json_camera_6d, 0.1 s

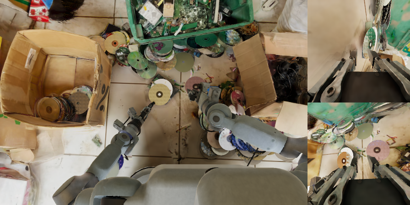R 185 -62 1244, -25 -38 89, 95 6 30, 28. L -8 13 1340, 50 -61 62, 29 -56 -78, 31. Camera 1347, -1 -18 -98
{"right": {"position": [0.185, -0.062, 1.244], "rotation": [0.166, -0.923, -0.348, 0.953, 0.060, 0.296], "gripper": 0.028}, "left": {"position": [-0.008, 0.013, 1.340], "rotation": [-0.817, -0.567, 0.106, 0.287, -0.558, -0.778], "gripper": 0.031}}

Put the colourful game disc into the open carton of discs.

{"right": {"position": [0.185, -0.062, 1.244], "rotation": [0.166, -0.923, -0.347, 0.953, 0.060, 0.297], "gripper": 0.027}, "left": {"position": [0.003, -0.001, 1.342], "rotation": [-0.814, -0.571, 0.107, 0.288, -0.557, -0.779], "gripper": 0.030}}
